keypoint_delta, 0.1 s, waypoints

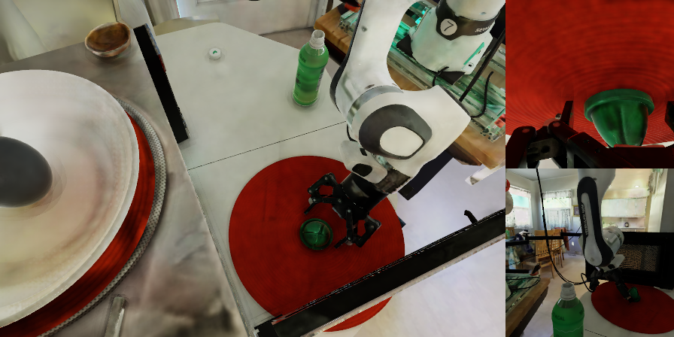R 142 683 185, -48 79 -37, 61 0 -79, 83. Camera 696, 0 90 43, 100 0 0

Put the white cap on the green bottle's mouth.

R502487501502499497496500504
